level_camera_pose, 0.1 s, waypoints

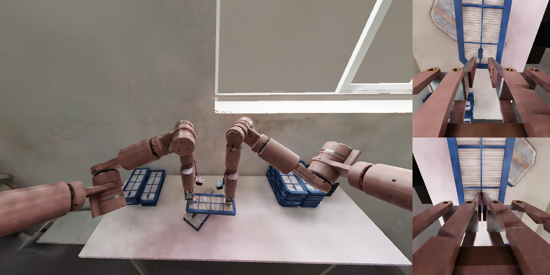R 82 550 360, 0 100 0, 5 0 100, 2. L -73 528 365, -1 100 0, 0 0 -100, 21. Base. Camera 645, -1 53 85, 100 2 0
R521637340500600500505500600002 L482632341499600500500500400021 B500500500

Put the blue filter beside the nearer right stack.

R523637340500600500516500599000 L476628343499600501513501401022 B500501500
